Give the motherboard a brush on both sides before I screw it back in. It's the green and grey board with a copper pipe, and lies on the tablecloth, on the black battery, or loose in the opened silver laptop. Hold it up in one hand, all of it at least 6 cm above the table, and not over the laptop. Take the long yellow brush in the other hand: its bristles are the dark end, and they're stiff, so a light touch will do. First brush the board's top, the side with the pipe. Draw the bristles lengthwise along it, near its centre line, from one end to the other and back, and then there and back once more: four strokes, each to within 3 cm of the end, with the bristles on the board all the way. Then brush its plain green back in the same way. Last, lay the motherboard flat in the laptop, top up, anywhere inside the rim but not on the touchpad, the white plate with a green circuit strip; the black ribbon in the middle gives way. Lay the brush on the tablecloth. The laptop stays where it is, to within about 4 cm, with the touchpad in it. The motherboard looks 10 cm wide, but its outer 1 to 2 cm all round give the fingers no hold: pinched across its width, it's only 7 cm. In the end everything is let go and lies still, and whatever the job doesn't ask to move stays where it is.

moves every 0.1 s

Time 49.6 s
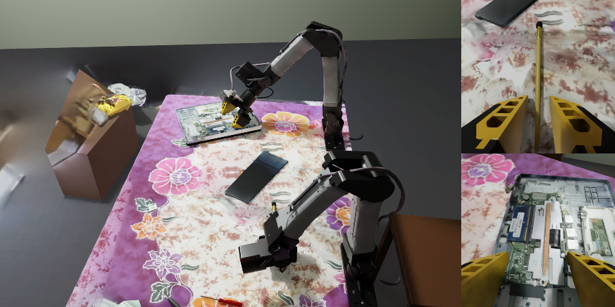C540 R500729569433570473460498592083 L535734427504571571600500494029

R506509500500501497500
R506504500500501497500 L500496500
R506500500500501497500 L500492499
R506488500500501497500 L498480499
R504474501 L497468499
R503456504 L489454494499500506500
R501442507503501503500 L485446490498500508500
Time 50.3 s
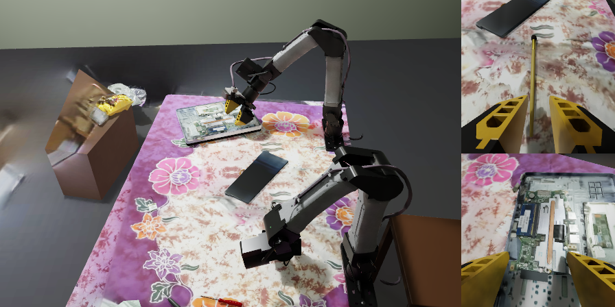C540 R504724568439573471460503592083 L538725427509569571600493494029

R502442509504500505500 L486450487498500508500
R504448509504500505500 L487456484498500509500
R505463508504499504500 L490468485498500508500
R504473506504499503500 L491476487497500508500
R502482504504499503500 L493484490497500506500
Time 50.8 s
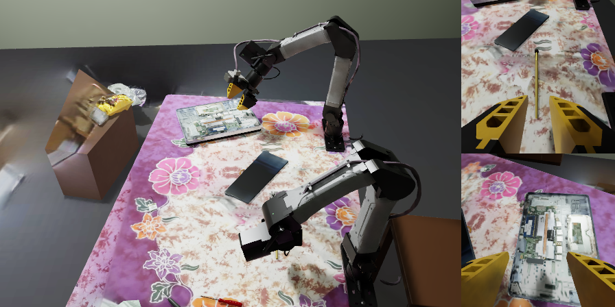C540 R506710570437572472461502592083 L536712424507569572600497493029

R500487503504499503500 L493488491497500505500
R500489502504499502500 L494491492497499505500
R500490502504499502500 L494492493497499505500
R500489503504499502500 L494492493497499504500
R499489503503499502500 L494492493497499504500
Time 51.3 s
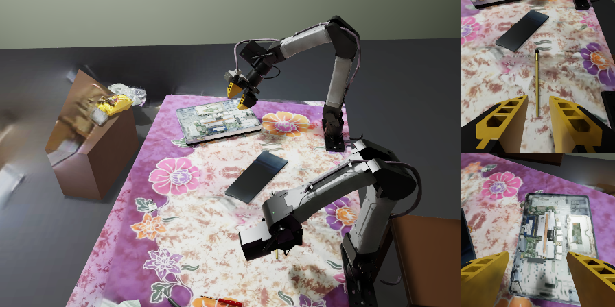C540 R506709570437572472461502592083 L536712424507569572600498493029

R499489503503499503500 L494493493497499504500
R499490503504499503500 L494492494497499504500
R499491502504499502500 L494492494497499504500
R500491502504500502500 L494492494498499504500
R499491502504500502500 L494492494498499504500
R499491502504500502500 L494492494498499504500
R500491502504500502500 L494492494498499504500
R499491502504500502500 L494492494497499504500
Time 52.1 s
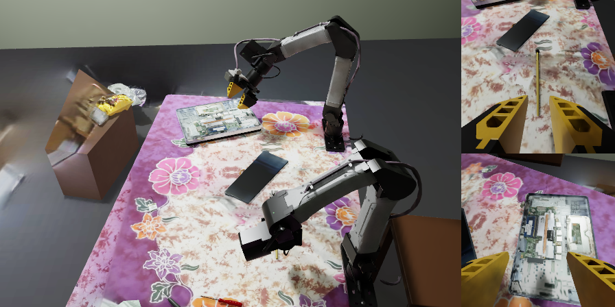C540 R506709570437572471461502592083 L536711424506569572600498493029

R500491502504500502500 L496493495498499503500
R500491502504499502500 L497494495498499503500
R499491502504499502500 L496495495498499503500
R499491502504500502500 L496495496498499503500
R499491502504500502500 L497495496498500503500
R499491502503500502500 L497495496498500503500
R500491502504500502500 L497495496498500503500
R499491502504500502500 L497495496498499502500
R499492502504499502500 L497495496498499502500
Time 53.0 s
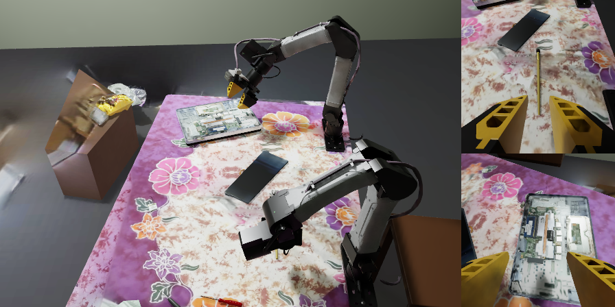C540 R506709570436572471461502592083 L535711423505570571600499493029

R500492502504500502500 L497495496
R499492502504500502500 L497496497
R500492502503500502500 L497496497
R500492502504500502500 L498497497
R500492502504499502500 L498497497
R499492502504499502500 L498497497
R499492502503500502500 L498497497
R499492502503500502500 L498497497
R500492502503500502500 L498497498
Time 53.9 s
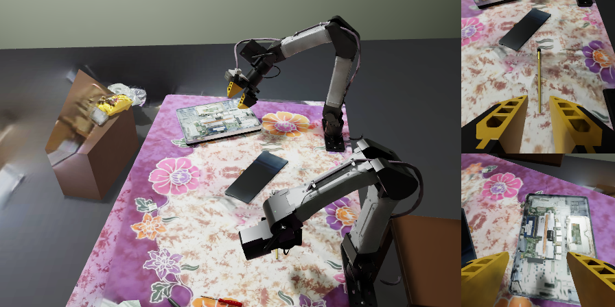C540 R506709570436572471461502592083 L535710423504571571600500494029

R500492502504500502500 L499498499
R500492502504500502500
R500492502504500502500
R499492502504499502500
R500492502503500502500
R499493502503500501500
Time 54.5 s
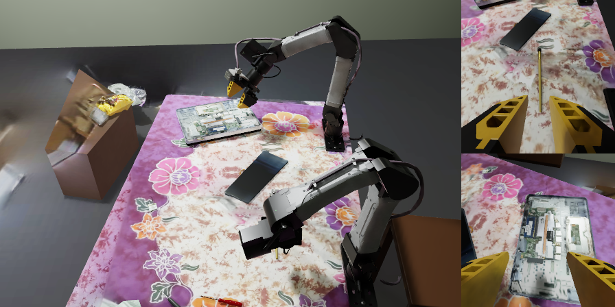C540 R506708570436571472461501592083 L535710422504571570600501494029

done
